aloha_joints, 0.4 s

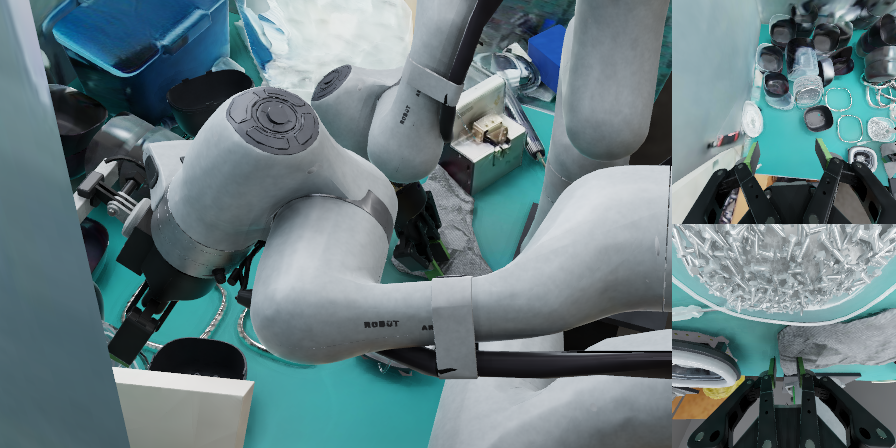R joints 12 0 10 -167 13 139 7, 178 -180 25, -47 -3 -88, 7 -100 0, 35. L joints 4 -62 7 -161 2 126 9, 352 335 387, 47 -1 -88, 0 -100 1, 88. Camera -78 935 1222, 25 -67 -70, -94 -35 0
[0.074, -1.075, 0.118, -2.803, 0.026, 2.203, 0.157, 1.00, 0.214, -0.006, 0.172, -2.921, 0.225, 2.422, 0.120, 0.40]

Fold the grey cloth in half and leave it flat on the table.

[0.074, -1.075, 0.118, -2.803, 0.026, 2.203, 0.157, 1.00, 0.214, 0.001, 0.172, -2.917, 0.226, 2.425, 0.122, 0.36]
